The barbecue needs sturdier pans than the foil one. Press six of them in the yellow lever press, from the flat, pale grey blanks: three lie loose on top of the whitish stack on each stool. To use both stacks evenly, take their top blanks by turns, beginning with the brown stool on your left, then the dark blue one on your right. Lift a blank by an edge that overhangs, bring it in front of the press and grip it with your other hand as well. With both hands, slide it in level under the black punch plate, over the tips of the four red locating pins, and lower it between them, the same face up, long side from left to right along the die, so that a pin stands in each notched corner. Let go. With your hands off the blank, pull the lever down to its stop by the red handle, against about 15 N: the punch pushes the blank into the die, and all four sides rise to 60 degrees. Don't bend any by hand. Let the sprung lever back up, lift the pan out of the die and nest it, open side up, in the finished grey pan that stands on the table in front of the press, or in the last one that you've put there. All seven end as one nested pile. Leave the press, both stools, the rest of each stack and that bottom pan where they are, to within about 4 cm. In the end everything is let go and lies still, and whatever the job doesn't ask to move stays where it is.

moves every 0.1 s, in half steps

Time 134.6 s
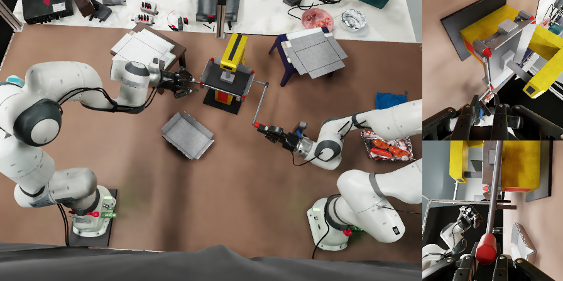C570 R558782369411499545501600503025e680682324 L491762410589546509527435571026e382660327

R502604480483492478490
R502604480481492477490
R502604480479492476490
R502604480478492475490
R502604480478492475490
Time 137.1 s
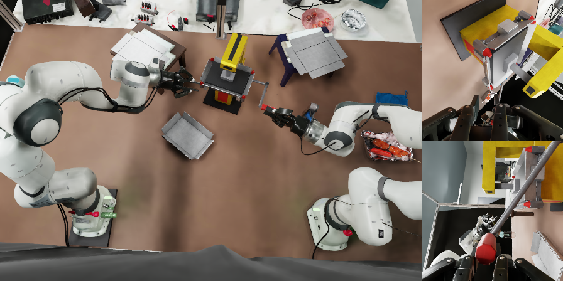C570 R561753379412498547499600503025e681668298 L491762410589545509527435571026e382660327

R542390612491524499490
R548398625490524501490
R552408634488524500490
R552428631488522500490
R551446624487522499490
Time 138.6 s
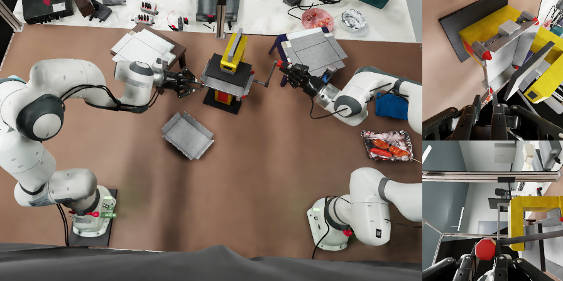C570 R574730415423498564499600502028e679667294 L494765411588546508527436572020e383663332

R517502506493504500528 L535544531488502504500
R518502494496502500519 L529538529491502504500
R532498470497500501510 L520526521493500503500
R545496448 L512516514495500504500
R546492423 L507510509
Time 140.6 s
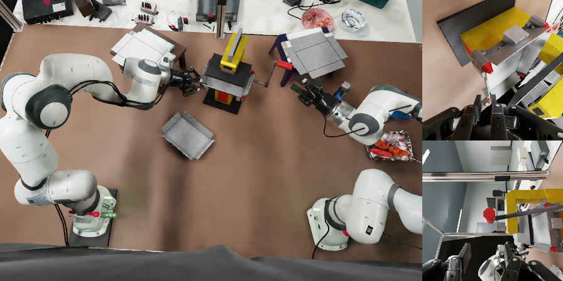C570 R584730396425500566499600499052e694676274 L499771415587548506528440575019e384668341

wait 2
R498502503
R498502503
R498502503
R498502503
R498502503
R498502503
R498502503
R498502503
R498502503
R498502503
R498502503
R498502503
R498502503
hold
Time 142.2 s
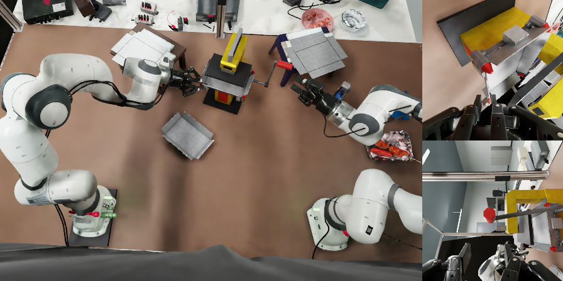C570 R584730396424501566500600499052e694676274 L499771415587548506528440575019e384668341

hold
hold
hold
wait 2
R508504507501498503500 L505508503
R515508514502496504500 L512516507
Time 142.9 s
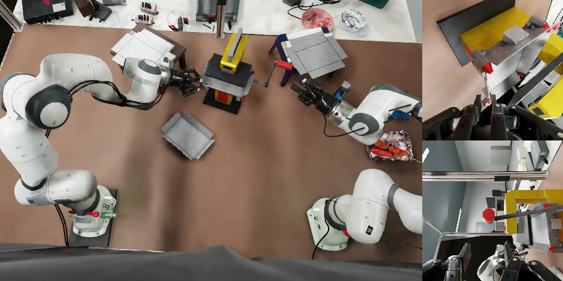C570 R584731397424501565501600499052e694676275 L499771415587548506528440575019e384669341

R537520532508492507500 L524530514498500499500
R551526547512490512500 L535546523
R573534565515484514500 L537548524497500501500
R587540576517480515500 L534548525
R604544586515472509500 L523536521
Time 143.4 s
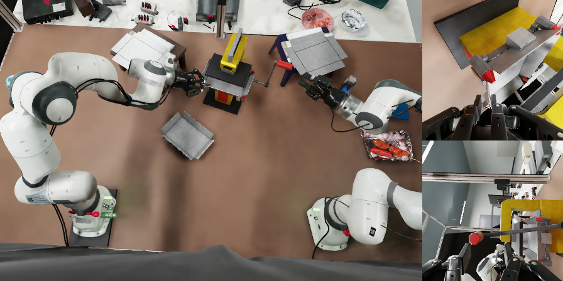C570 R598740407419496558499600506052e698681283 L503776417587549505529441576019e385672345

R614544590515468502500 L515524518498500499500
R625544591511462493500 L508514514
R630544590507460485500 L505510510497500501500
R638546585500456477500 L505510508
R643546581494452471500 L506510506
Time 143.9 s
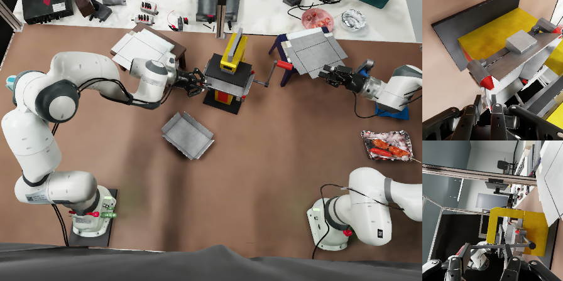C570 R625751424407501538506599512052e701688298 L504777418587549505529441576019e386674348

R647544574487450467500 L504508505495500501492
R650542569483450466500 L502506504495500501492
R642536560479454473500 L501504503496500500489
R632536552477458479500 L502500501497500501495
R611538541478466489500 L501498498497500501491
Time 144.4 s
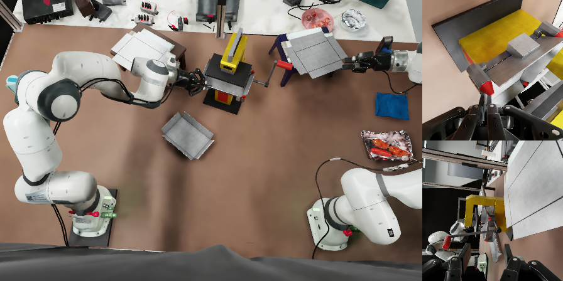C570 R653756436404528510528596506052e697696318 L504778419587550504529443577005e386675349

R594544533480472498500 L499498497497500501495
R567544521484480504500 L498498496
R547540514488486509500 L498498496
R527534505491490511500 L498488496
R515526498496492511500 L499478495499502497500
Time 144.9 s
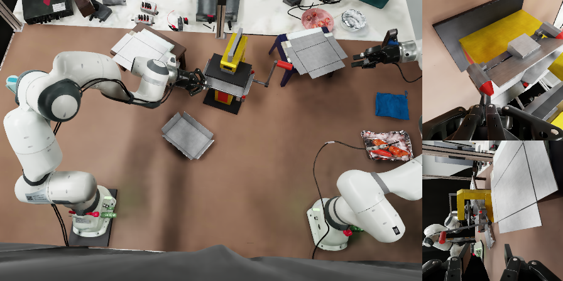C570 R664759441405532499532595501052e695709331 L504778419587550504529444578003e387675349

R507520492497494510500 L499462495497502498497
R503518490497496510500 L499446495
R500518488497496510500 L500436496
R499520486497496510500 L499432497498502496497
R498520487498496508500 L499444497
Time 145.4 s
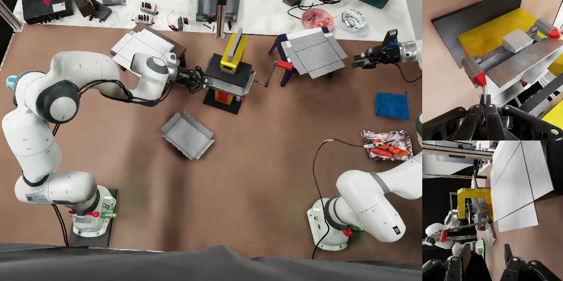C570 R665761440405530497530595500052e695713333 L505774419586551503529446579003e387674347

R497514493500498507500 L498456496
R499506497 L498466496
L496472495
R499492502 L496476495
R499490502 L496478495
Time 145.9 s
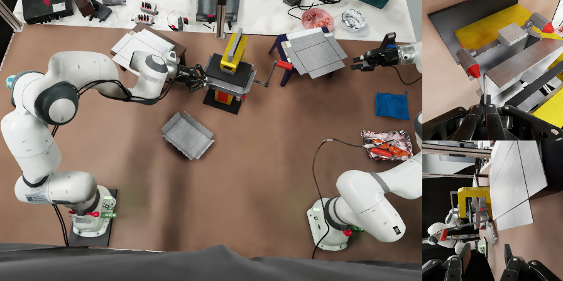C570 R665763440404528496528596500052e695716333 L505770419587550502529446579003e387672345

R497492501 L495484497
R498494499 L495492497
R497494498 L493500496
R498494499 L496504495
R499494497 L498504496
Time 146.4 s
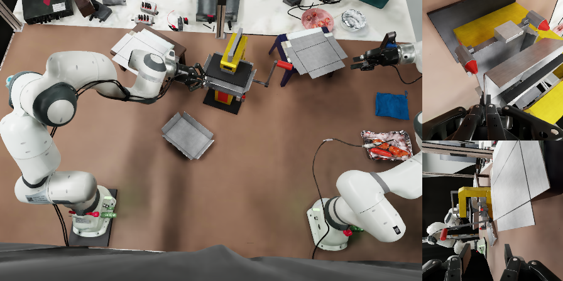C570 R665762440404528496528596501052e695716333 L504769419587549502529446579003e386671344

R499496497
R499498497
hold
hold
R500500496
R500502496
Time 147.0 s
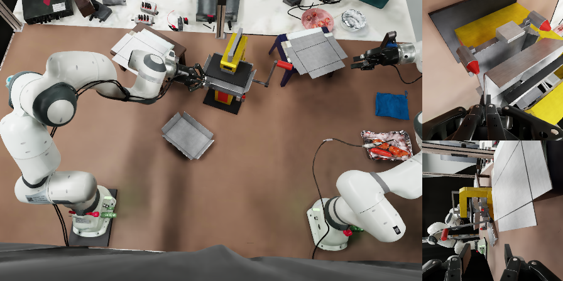C570 R664762440404528496528596501052e695715333 L504769419587549501529446579003e386671344

R500502496
hold
hold
hold
hold
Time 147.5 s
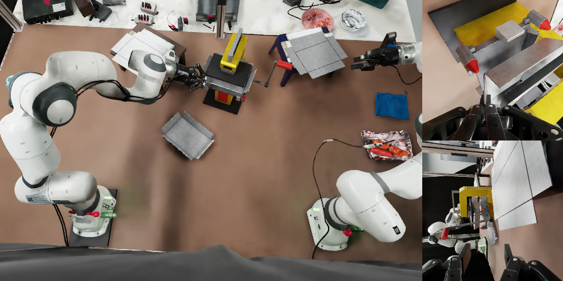C570 R665762439404527496527596501052e695715333 L504769419587549501529446579003e386671344

hold
R500502504
R500502504
R496510502499500502500 L496500491
R493518503499498506500 L492500481
R484540500500496516500 L481502454502498501497
R475560499498492527500 L470502430
R466578498496490537500 L457500404
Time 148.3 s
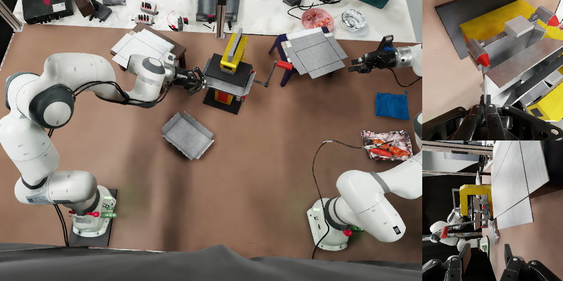C570 R662766438403522494523597501052e695719334 L503769413588548502528446580003e385669340

R463592499496488545500 L447500386503500507497
R468584506499490541500 L442496376503502507497
R474574512500494535500 L437494371506502506497
R478552524499500525500 L434494374506502506497
R479530532500504516500 L433496375506502506497
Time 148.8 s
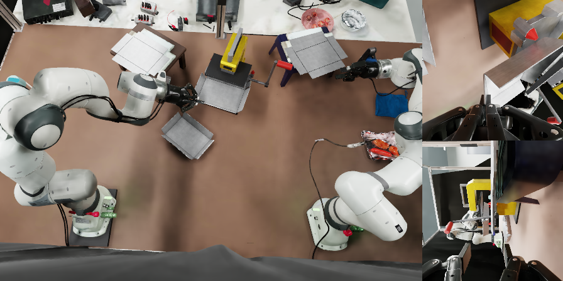C570 R655779438401502489503600500052e691737340 L495770392587550501529447580003e385659324

R478512533499506509500 L423504391504506505497
R476502537500506504500 L418512408504510505497
R477502538501508503500 L402526430502518504497
R478504536499508502500 L391538448501524503497
R485508526499506502485 L381550454498530503497
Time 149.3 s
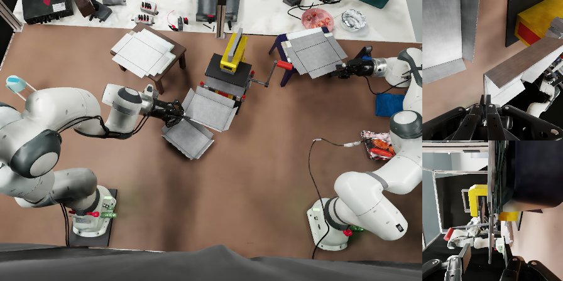C570 R651779443400501492501600501051e689739342 L479776376585553494537449577003e386655308

R490508517498506503485 L379558457495532501497
R493508512498504503475e492502505 L388558458495532501497
R495506509498504503485e492500505 L399556458493532500497
R495510504497502501477 L422548462494528499497
R495510501498500499485 L440540468495524497497
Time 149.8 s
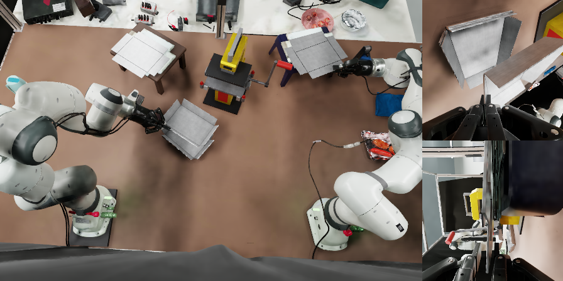C570 R650779444400499494499600500018e688739342 L458786369580555479551453572003e382655312

R495506501499498497484 L460528478496520495497
R495504501499500497492 L475520483498516496497
R496502502500500500488 L487510490498512496497
R499500502500500500495 L497504493499510497497
R499498502500500500495 L500500496500508496497
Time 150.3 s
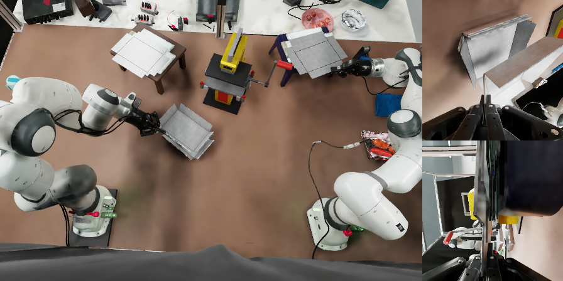C570 R649780444400500494500600500003e688739343 L453790366579555474555454570003e380656316

L501498498500508496497
L501498498500508496497
L501498498500508496497
L502498501499506497497
L504498505
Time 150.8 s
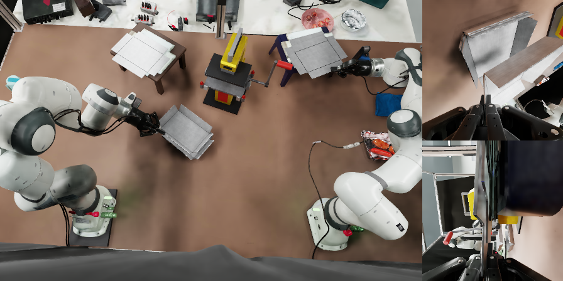C570 R649780444400500494500600500003e688739343 L452790366579555472556454568003e379656317

L506498506
L505500503
L504500500
hold
hold
